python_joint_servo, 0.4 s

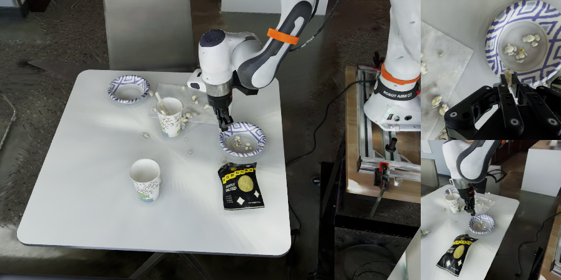R joints 13 26 10 -118 -7 137 -5, 520 221 72, -9 -5 -100, -54 84 1, 13. Camera 351 1224 1105, 14 -66 -73, -98 -20 0
arm.servo_j([0.229, 0.456, 0.181, -2.057, -0.122, 2.391, -0.084])
arm.gripper.move(0.013)

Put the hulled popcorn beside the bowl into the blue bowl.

arm.servo_j([0.187, 0.341, 0.225, -2.322, -0.156, 2.609, -0.272])
arm.gripper.move(0.000)
